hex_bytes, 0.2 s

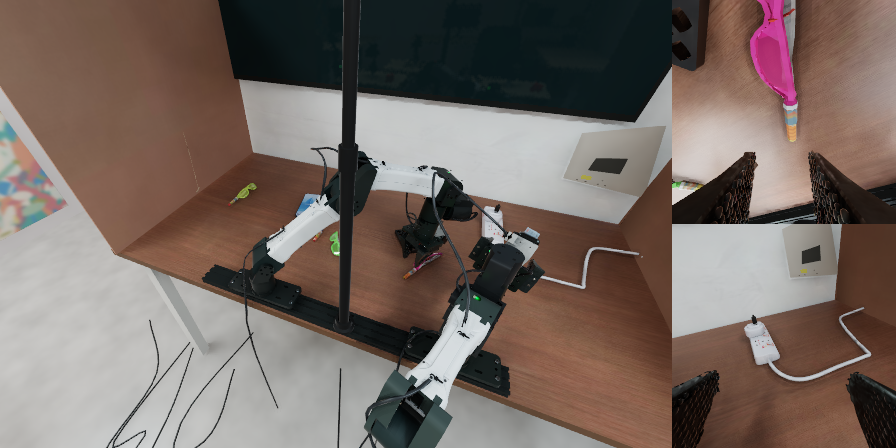R 425 498 499, 66 12 75, 74 12 -67, 91. L 224 611 588, -18 98 -10, 54 1 -84, 41. Camera 675, 0 63 77, 100 0 0

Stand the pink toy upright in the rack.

8008008008008008000008087FE7F58008077FD8ED
